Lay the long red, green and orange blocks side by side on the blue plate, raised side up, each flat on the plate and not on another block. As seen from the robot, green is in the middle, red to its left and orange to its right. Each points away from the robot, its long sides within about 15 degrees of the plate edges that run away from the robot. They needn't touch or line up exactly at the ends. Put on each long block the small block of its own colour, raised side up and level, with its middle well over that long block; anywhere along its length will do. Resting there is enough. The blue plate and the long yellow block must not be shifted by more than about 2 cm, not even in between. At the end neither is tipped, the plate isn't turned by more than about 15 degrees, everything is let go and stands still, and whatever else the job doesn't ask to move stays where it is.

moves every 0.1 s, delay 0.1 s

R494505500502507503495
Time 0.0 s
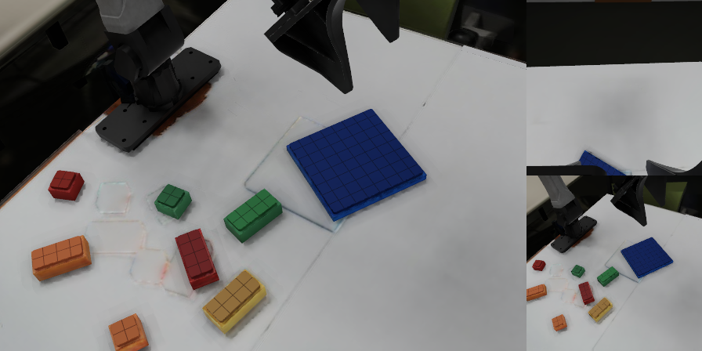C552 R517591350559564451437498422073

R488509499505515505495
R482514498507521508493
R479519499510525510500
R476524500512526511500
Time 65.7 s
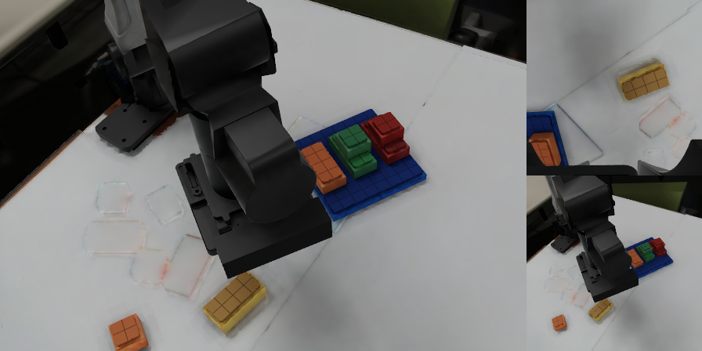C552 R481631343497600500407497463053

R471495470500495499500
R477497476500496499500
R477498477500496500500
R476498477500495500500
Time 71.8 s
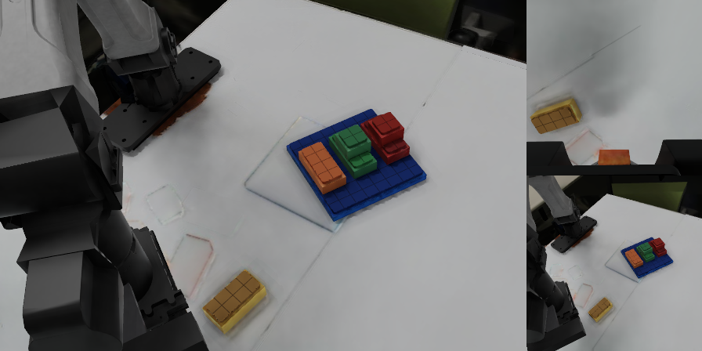C552 R458633320498600499409498458028

R525489530
R529488533
R525486523
R525487522497501500500
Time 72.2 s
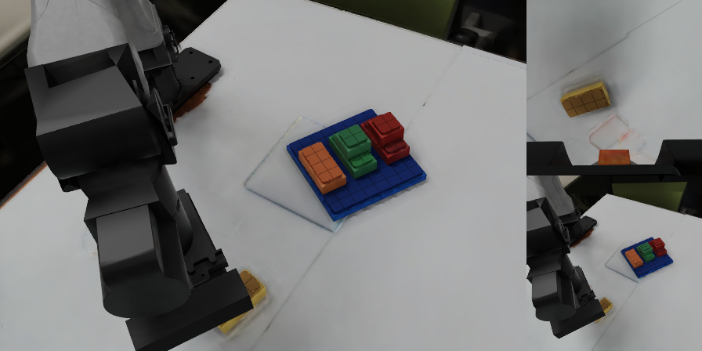C552 R466632330497600503410499457028

R526490524497502500500
R530492531498502500500
R524492522497502500500
R525492520496502499500
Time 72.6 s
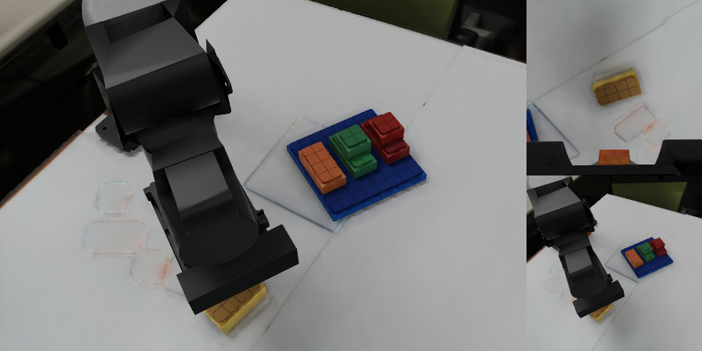C552 R474631338497600503410499456028

R526493521496503499500
R530494527497503499500
R525494521497502499500
R525494520496503499500
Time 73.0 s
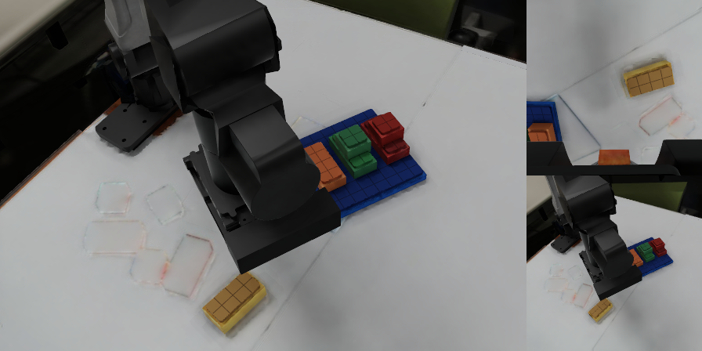C552 R483630346496600503410498456028

R526495522496503499500
R530496526496503499500
R525495521496502499500
R524498519496503498500
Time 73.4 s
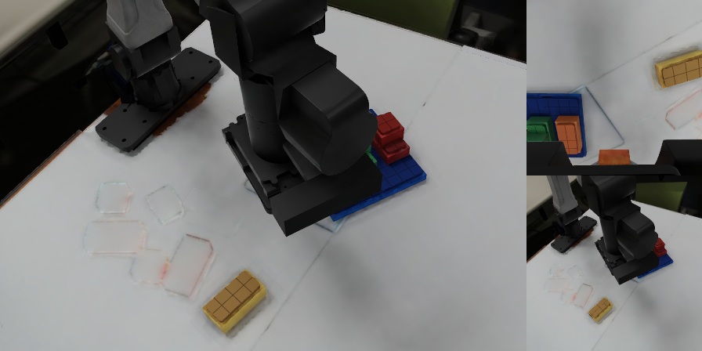C552 R492630354496600503410497456028

R526501520497504498500
R529503523497503498500
R527509521497502498500
R519515514497502498500
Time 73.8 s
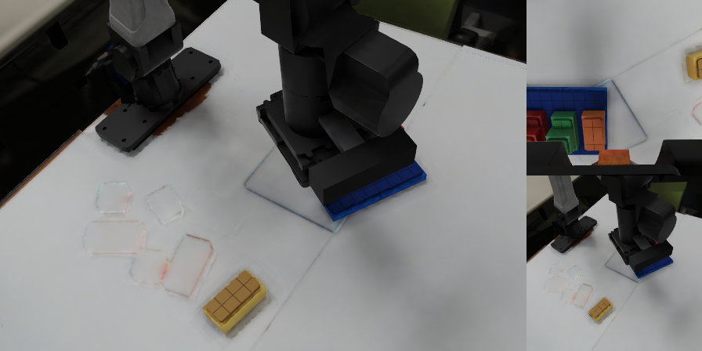C552 R500632361496600502410497456028

R512518508497503499500
R510515504497503499500
R509514500497502498500
R507514499
